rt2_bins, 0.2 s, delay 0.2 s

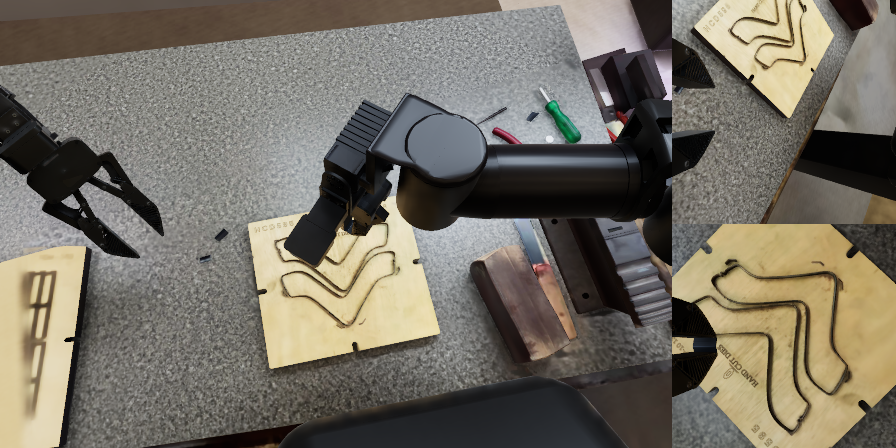R 380 -11 86, -1 0 -100, 62 79 -1, 13. L 361 290 159, -53 -48 -70, -67 74 0, 39. Camera 154 36 779, 31 -3 -95, -9 -100 0

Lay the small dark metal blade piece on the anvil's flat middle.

0 116 91 139 128 129 111 255 128 128 128 128 128 128 157
